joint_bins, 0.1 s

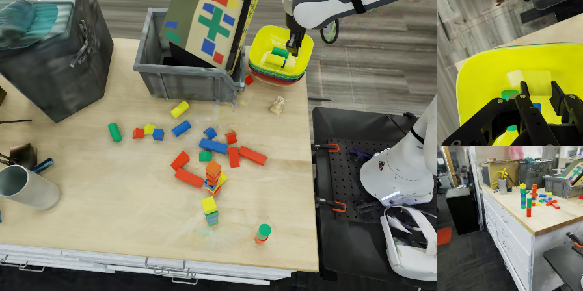R joints -22 -4 -23 -134 -14 125 -16, 308 -361 137, -19 -6 -98, 38 92 -13, 29. Camera 508 364 824, 4 -45 -89, -100 -8 0

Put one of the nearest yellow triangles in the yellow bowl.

127 131 128 127 128 132 125 0
